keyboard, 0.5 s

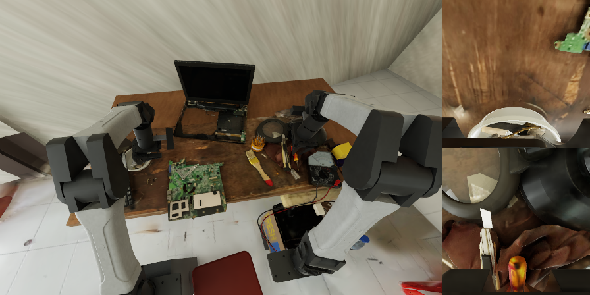R 300 539 338, 0 99 14, 100 1 -10, 16. L -345 558 333, -20 98 -6, 25 -1 -97, 49. Camera 587, 0 82 57, 100 1 0

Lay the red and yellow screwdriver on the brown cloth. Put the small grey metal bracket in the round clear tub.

R> f1 s1 e1 x16 L> d1 x44
